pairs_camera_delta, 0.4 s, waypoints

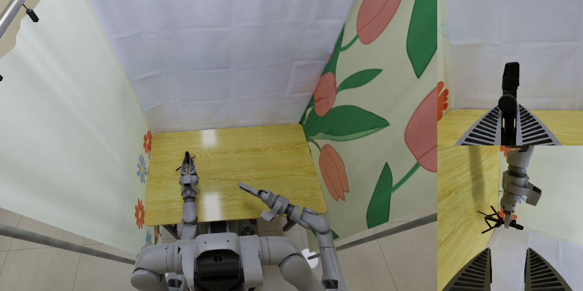R 116 203 1185, -83 -38 40, -25 -39 -88, 53. L -173 75 1334, -10 -83 55, 99 -9 5, 20. Camera 1313, -2 -51 -86

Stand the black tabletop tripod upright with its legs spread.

R: position x=+0 y=+0 z=+0 rotation rx=-0.1 ry=-0.1 rz=-0.1 grip=+2 | L: position x=+3 y=-2 z=-1 rotation rx=+0.6 ry=-0.2 rz=+0.6 grip=-20
